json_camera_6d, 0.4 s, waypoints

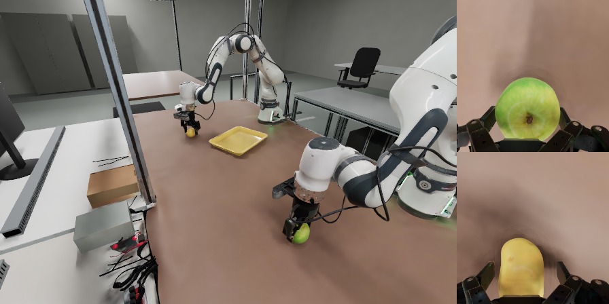R -262 -130 1435, 1 87 50, -88 -23 42, 84. L 242 280 697, 1 87 50, 80 -31 52, 84. Camera 624, -1 -86 -50
{"right": {"position": [-0.262, -0.130, 1.435], "rotation": [-0.476, 0.439, -0.762, -0.879, -0.230, 0.417], "gripper": 0.084}, "left": {"position": [0.242, 0.280, 0.697], "rotation": [-0.604, -0.391, 0.694, 0.797, -0.309, 0.519], "gripper": 0.084}}

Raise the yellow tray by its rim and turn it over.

{"right": {"position": [-0.259, -0.166, 1.417], "rotation": [-0.475, 0.445, -0.759, -0.880, -0.228, 0.417], "gripper": 0.084}, "left": {"position": [0.241, 0.246, 0.678], "rotation": [-0.603, -0.393, 0.694, 0.798, -0.309, 0.518], "gripper": 0.084}}
